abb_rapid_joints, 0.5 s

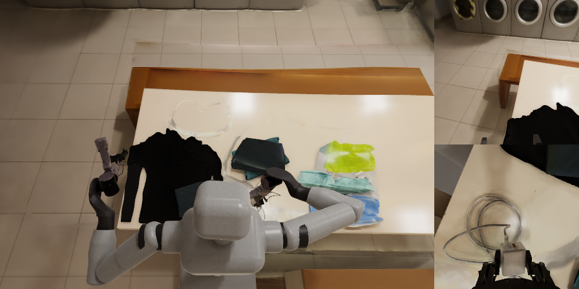R joints 49 65 -86 -119 -7 25 60, 243 -187 66, -8 19 -98, 90 43 1, 36. L joints 31 46 -38 -122 -70 47 24, 422 491 291, 82 21 -52, 25 -97 0, 71. Camera -139 27 1406, 47 -2 -88, -1 -100 1
T_ROB_R: MoveAbsJ [49.1,64.7,-86.0,-118.7,-7.2,25.4,59.8], vmax, fine, tool0;
T_ROB_R: g_MoveTo 35.8;
T_ROB_L: MoveAbsJ [30.8,45.9,-38.2,-122.1,-70.5,47.4,23.8], vmax, fine, tool0;
T_ROB_L: g_MoveTo 70.6;

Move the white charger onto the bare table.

T_ROB_R: MoveAbsJ [47.7,61.8,-88.3,-117.0,-11.0,27.6,58.5], vmax, fine, tool0;
T_ROB_R: g_MoveTo 0.0;
